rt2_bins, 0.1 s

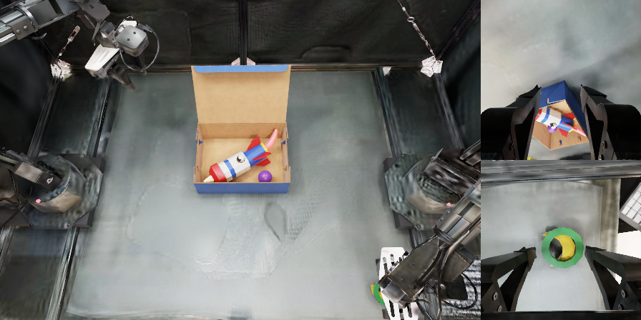R -238 -327 36, -1 -25 -97, -100 4 0, 60. L 226 255 202, -14 -31 -94, 90 -43 0, 42. Camera -295 -15 828, 43 2 -90, 1 -100 -2

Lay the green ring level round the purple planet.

0 128 128 128 128 128 128 2 128 128 128 128 128 128 82
